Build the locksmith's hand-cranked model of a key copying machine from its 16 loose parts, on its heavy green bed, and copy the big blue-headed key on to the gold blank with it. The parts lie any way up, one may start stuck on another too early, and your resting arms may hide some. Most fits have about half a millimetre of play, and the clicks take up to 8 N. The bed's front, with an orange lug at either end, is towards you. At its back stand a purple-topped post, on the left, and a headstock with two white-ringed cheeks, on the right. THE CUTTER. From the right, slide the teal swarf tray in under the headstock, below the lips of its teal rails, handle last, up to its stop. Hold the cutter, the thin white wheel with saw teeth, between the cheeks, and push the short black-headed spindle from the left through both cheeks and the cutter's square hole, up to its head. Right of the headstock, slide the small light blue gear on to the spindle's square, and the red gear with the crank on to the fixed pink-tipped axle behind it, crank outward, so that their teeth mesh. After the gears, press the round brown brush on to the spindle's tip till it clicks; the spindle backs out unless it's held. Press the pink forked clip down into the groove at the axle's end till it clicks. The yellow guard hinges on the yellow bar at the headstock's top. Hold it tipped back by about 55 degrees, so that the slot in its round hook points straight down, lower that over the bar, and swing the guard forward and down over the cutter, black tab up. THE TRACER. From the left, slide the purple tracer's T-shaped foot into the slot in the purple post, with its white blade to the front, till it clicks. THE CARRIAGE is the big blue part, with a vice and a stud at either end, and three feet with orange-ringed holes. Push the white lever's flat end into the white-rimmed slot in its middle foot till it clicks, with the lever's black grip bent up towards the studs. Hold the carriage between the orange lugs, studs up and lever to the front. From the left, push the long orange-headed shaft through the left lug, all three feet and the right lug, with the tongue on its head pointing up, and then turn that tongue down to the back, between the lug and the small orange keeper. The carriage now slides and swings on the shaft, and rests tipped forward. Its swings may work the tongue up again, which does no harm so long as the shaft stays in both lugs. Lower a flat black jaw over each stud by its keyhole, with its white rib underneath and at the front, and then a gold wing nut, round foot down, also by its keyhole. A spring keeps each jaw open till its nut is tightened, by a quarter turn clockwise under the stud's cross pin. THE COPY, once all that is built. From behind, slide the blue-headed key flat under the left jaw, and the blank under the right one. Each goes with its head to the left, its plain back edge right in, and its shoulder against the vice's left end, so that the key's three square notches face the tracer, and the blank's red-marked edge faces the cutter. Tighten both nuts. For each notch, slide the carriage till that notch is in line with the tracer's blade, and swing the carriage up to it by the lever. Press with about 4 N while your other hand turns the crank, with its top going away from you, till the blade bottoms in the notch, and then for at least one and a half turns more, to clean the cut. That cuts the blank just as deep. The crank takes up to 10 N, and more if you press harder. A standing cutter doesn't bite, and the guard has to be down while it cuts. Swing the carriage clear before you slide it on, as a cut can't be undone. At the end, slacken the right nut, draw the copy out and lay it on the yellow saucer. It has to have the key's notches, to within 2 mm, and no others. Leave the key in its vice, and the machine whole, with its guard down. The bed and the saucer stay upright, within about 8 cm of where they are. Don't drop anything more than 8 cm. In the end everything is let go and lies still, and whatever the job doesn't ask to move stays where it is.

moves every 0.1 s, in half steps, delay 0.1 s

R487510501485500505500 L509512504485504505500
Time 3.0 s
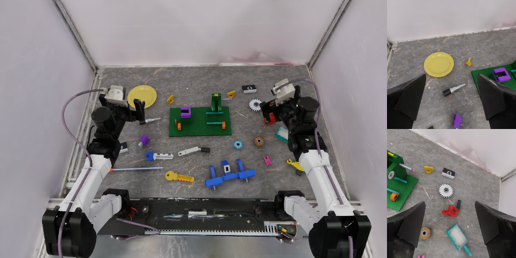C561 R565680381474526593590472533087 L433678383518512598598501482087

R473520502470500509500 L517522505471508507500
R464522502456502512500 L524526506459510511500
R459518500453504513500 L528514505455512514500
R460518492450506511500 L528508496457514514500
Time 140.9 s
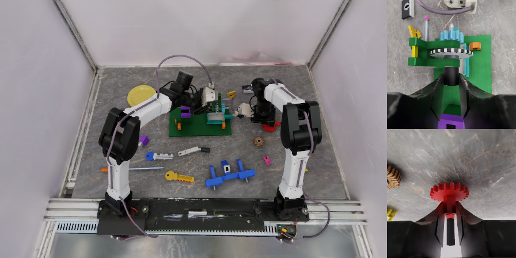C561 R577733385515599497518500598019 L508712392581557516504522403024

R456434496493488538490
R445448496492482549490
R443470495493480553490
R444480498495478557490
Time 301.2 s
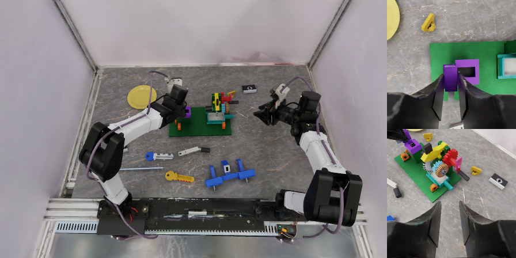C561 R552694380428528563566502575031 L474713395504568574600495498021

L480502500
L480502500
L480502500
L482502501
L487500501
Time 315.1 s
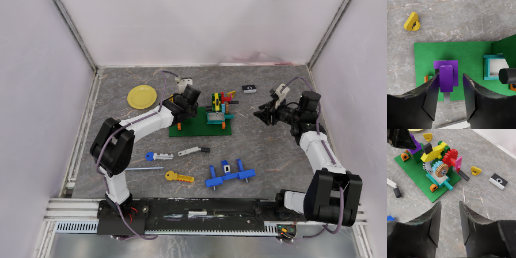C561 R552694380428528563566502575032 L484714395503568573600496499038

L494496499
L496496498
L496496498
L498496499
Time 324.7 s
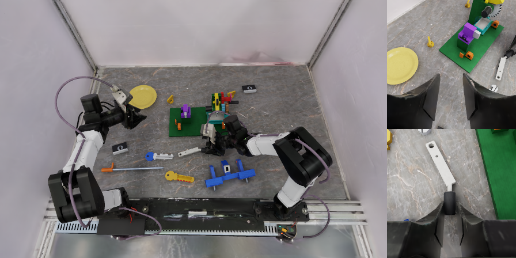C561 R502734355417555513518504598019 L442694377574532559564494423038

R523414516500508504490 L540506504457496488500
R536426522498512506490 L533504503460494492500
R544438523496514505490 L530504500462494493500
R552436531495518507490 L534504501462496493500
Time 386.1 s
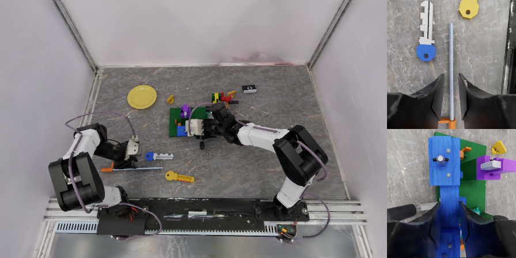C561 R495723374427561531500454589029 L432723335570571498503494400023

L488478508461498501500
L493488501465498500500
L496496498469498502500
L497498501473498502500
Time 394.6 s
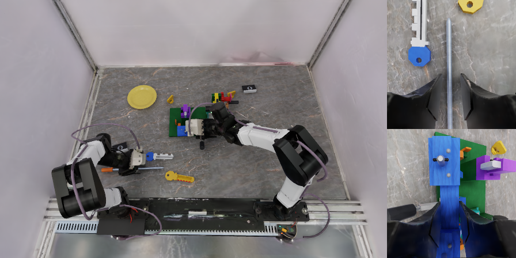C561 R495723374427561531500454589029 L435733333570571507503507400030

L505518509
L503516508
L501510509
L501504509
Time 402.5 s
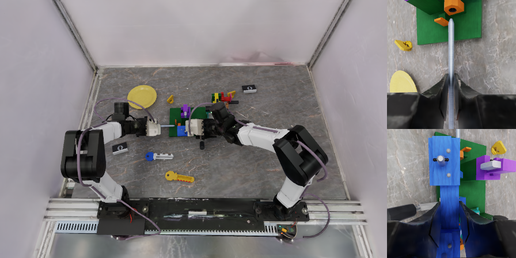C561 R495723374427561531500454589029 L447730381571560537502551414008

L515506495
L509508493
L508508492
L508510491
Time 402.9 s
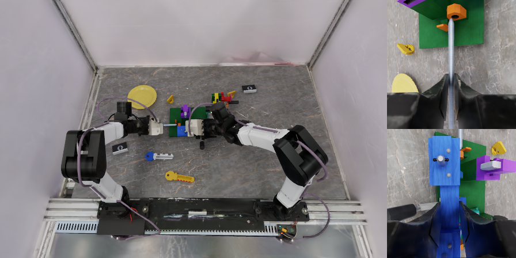C561 R495723374427561531499454589029 L449729382571560537502552414008

L508510491
L509510489
L511512489
L515512489
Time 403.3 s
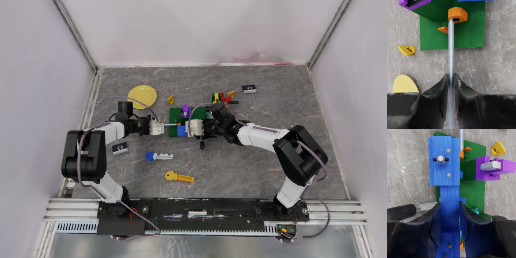C561 R495723374427561531499453588029 L450729382571560538502552414008

L515512489
L519512486
L524512484
L524510484
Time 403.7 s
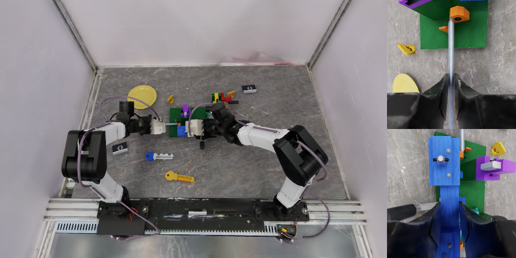C561 R495723374427561531499453588029 L450729383569561539503551414008

L524510484497506497492
L523508482498506495492
L523508482498508495492
L523508482498508495492
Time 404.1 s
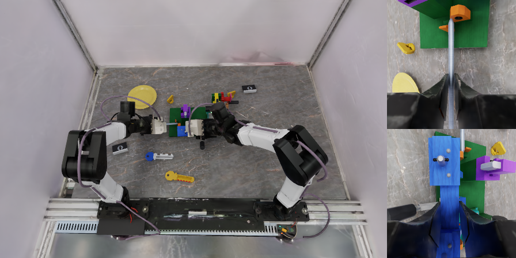C561 R495723374427561531499453588029 L451729383568562540504551414008

L523508482498508495492
L523508482498508495492
L523508482498508495492
L522506483496508494492
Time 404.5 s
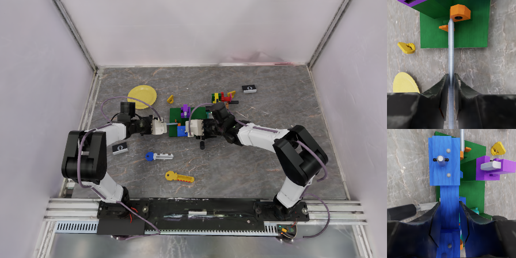C561 R495723374427561531499453588029 L451730383567562541504552415008

L522506483496508494492
L522506483494508493492
L522506483494508493492
L522504483494508493492
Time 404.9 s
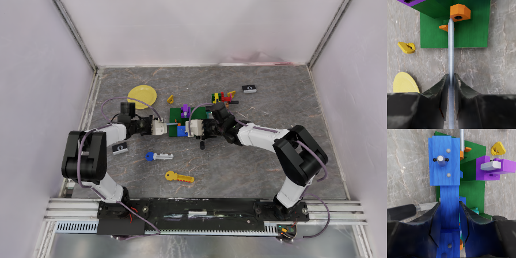C561 R495723374427561531499453588029 L451730383567561541504553415008

L522504483496510494492
L522504483496510494492
L522504483496510494492
L520504483496510494492
L522504483496510494492
L511506483495508496492
L504506484495508496492
L498506484495508496492
L496506483495508496492
L490506483495508496492
L485506483493506495492
L480506485493504495492
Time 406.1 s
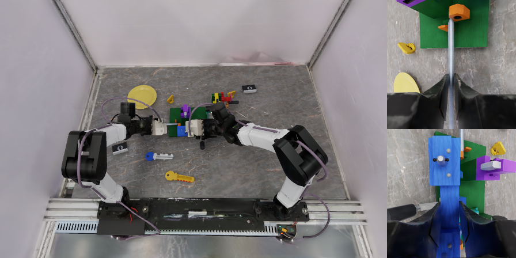C561 R495723374427561531499453588029 L451730383568561541503553415008

L475504487494502498492
L475504492
L479504493
L477502499
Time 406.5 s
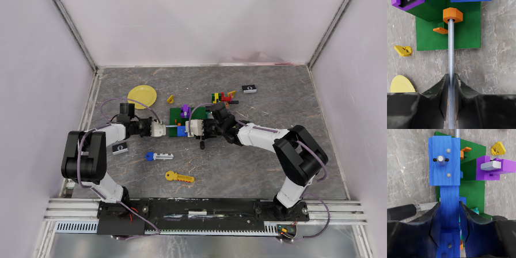C561 R495723374427561531499453588029 L451730381570561538501551414008

L477502499
L477502499
L478502500
L480502500
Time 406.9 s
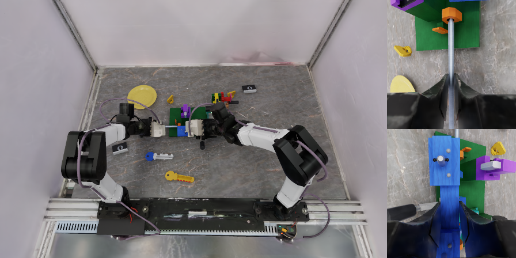C561 R495723374427561531499453588029 L450730380570561537501551414008

L484502502
L490500504
L493498506
L496498505
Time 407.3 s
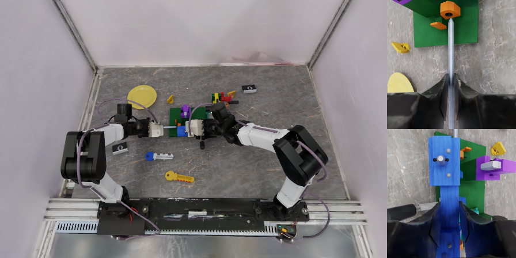C561 R495723374427561531499453588029 L449731380570561537502550413008

L497498507
L497496507
L497496507
L497498507
L497498507
L497498507
L497498507
L497498507
L500498504
L505498504
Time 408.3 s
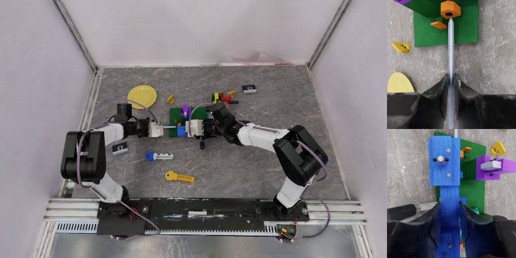C561 R495723374427561531499453588029 L449730380570561537502550414008

L506498502
L508498501
L506498501
L504498500
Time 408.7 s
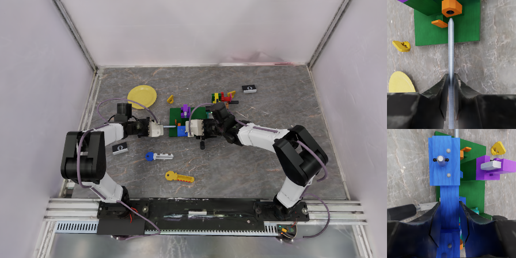C561 R495723374427561531499453588029 L448731380569562538502551414008

L504498500
L504498500
L504500500
L504500500
L505500498
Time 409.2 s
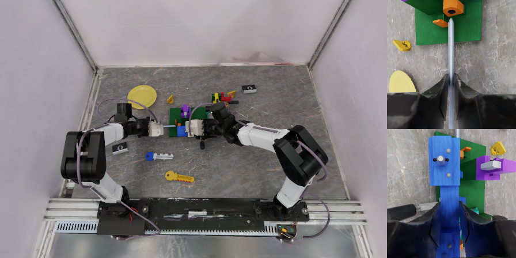C561 R495723374427561531499453588029 L448730381569562538503551414008

L505500498
L503500497
hold
L499502497
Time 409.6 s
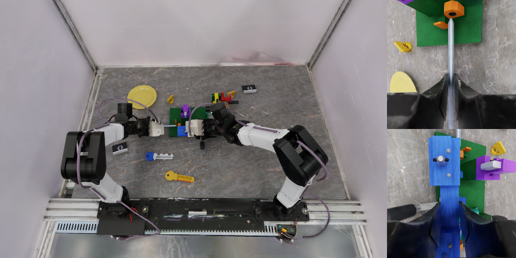C561 R495723374427561531499453588029 L449730381569561538502551414008

L499504497
L502504496
L504504495
L503504497
L502504494
L500504496
L500504496
L500506496
L500506496
L500504496
L500506496
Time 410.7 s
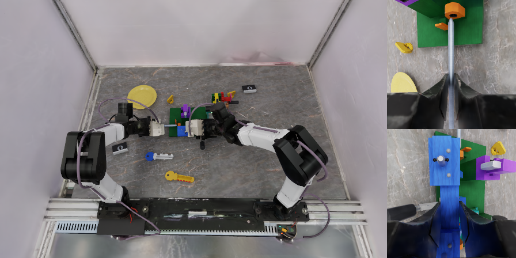C561 R495723374427561531499453588029 L449730381569561539502552414008

L501506494
L500506496
L500504496
hold
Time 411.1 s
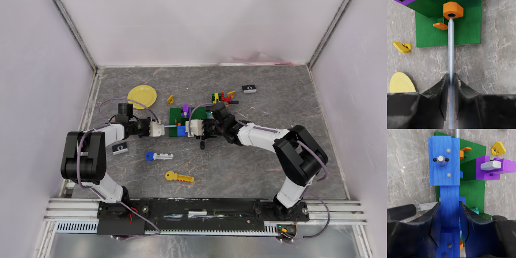C561 R495723374427561531499453588029 L449730381569561538502551414008

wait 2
L502500501
L504500500
L506500501
L506500501
L506500501
L506500502
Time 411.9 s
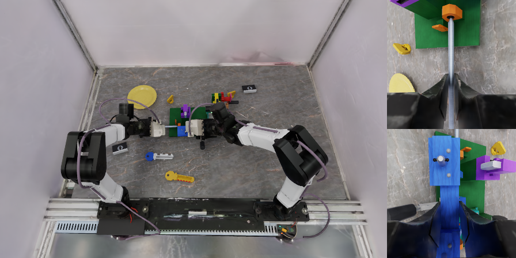C561 R495723374427561531499453588029 L450730380569561538502551414008

L510500502
L514500502
L514500502
L514500502
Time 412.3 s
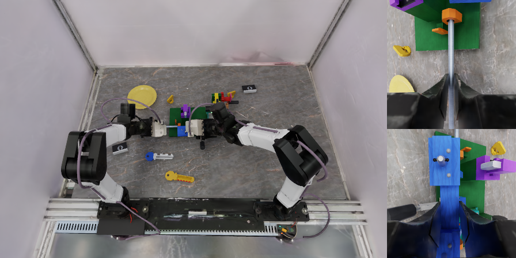C561 R495723374427561531499453588029 L452730380569562538502551414008

L514500502
L513500501
L509500499
L504500500
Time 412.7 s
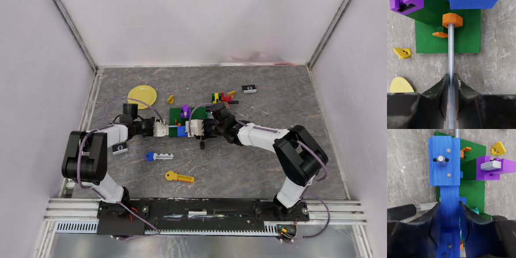C561 R495723374427561531499453588029 L453730381568562538502551414008

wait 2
R499500497 L511500500
R496498494 L519498502
R497498497 L525498502
R497498497 L530498502
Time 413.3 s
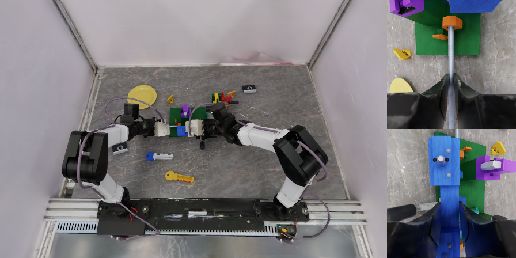C561 R495723374427561531499453588029 L454730381568562539502551414008

R497498497 L530500502
R497500497 L530500500
R497500497 L526500500
R496500498 L521500502
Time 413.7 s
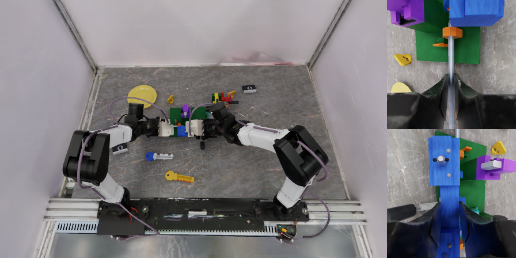C561 R495723374427561531499453589029 L458730381568562539502551414008

R496498498 L517500501
L515500500
L514500502
L516500503
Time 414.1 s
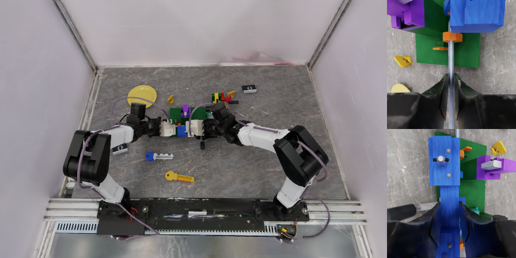C561 R496723374428561531499453589029 L459730381567563539503551414008

L525500502
L532500503
L533500503
L533500503500504496492
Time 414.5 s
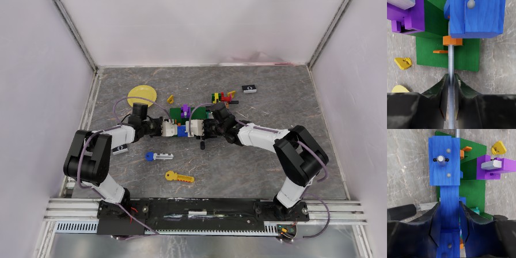C561 R496723374428561531499454589029 L461730381567563540503551414008

L532500503498504495492
L530500502498504495492
L530500502498504495492
L532500503498506495492
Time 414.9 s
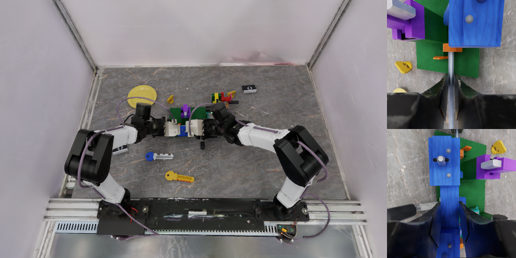C561 R496723374428562532499454589029 L464730381567563540503551414008

L527500503498506495492
L523500501498506495492
L519500502498506495492
L517500501498506495492
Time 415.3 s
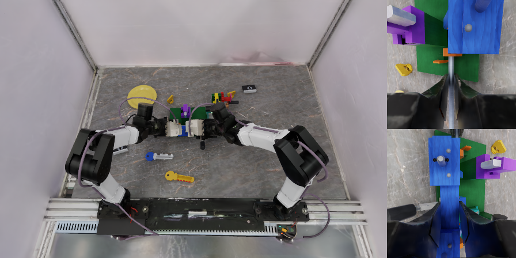C561 R496723374428562532499453588029 L465730381567563540503552414008

L517500501498506495492
L516500503498506495492
L514500502497504497492
L511500500
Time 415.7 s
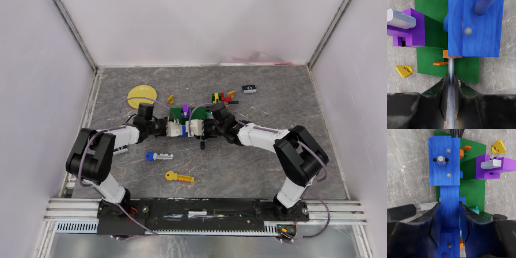C561 R496723374428562532499453588029 L466730381568562539503552414008

L506500501
hold
hold
hold
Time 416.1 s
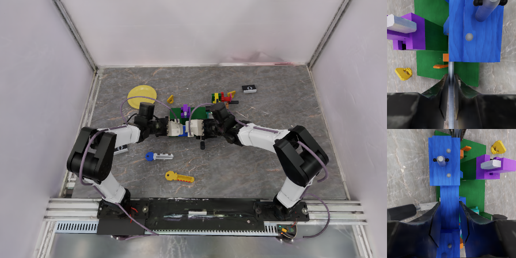C561 R496723374428561532499453588029 L467730381569562538502551414008

hold
hold
L500500500500500500517
L500500500500500500517
L500498500500500500516
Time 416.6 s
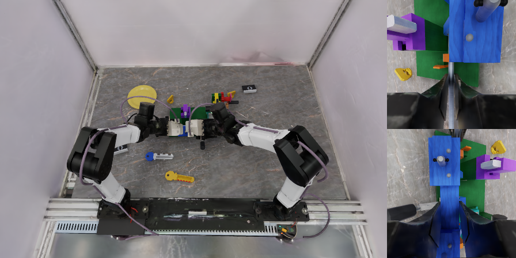C561 R496723374428561532499453588029 L467730381569562538502550414016

L497500503
L494500504
L494500504
L494500504
L494500504
L494500504
L494500504
L494500504
L495500502
L495500502
L497500503
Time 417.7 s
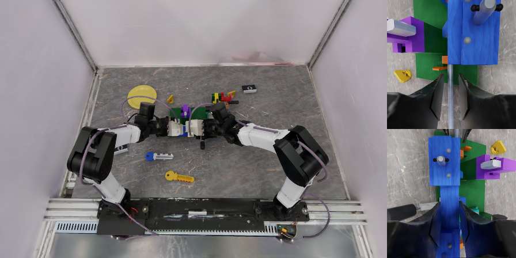C561 R496723374428561532499453588029 L468730381570561537502550414024

hold
hold
hold
hold
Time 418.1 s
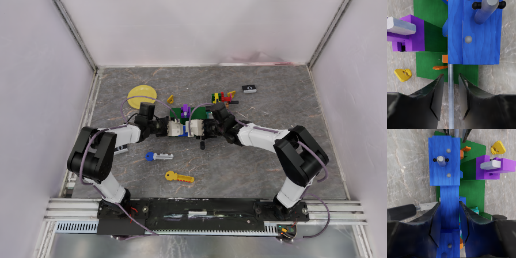C561 R495723374428561532499453588029 L468730381569562537502550414024

L484488487497502501514
L467476475497502503514
L443462469490504502510
L426448469487506499500
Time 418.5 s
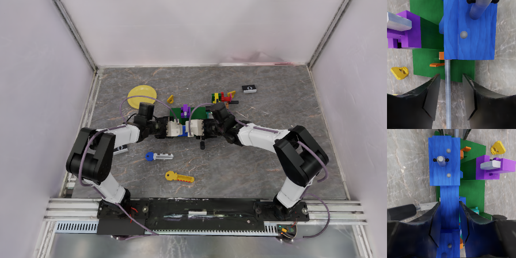C561 R495723374428561532499453588029 L465730379568564537502548412037

L438458472486508498500
L442470473476512496500
L444480472467514495500
L442482478464512493500
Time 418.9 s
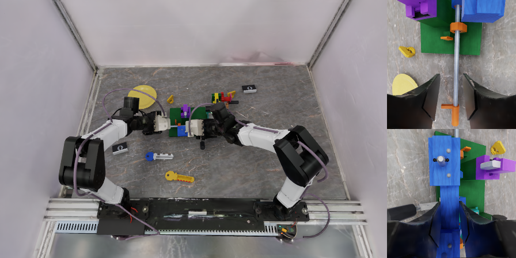C561 R495723374428561532499453588029 L453722380566567535504544410038

L433488478458510491500
L435496468452512490500
L446496464453512487500
L446492464456512486500
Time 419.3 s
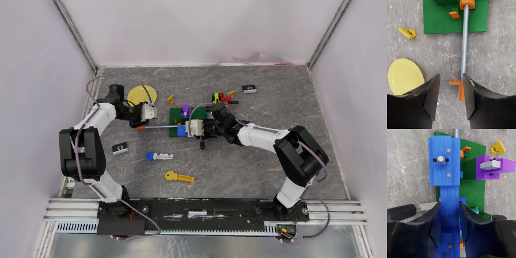C561 R495723374428561532499453588029 L440718384565572526505530405038

L454492459459512485500
L463490460461510485500
L475492461468510484500
L486498461469508485500
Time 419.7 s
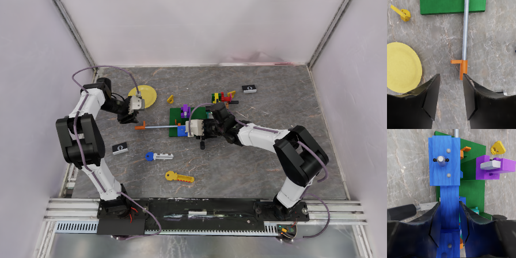C561 R495723374428561532499453588029 L429716385566574515504516401038

L491502466471508486500
L490506472474506485500
L494506473479504487500
L503510473483504489500
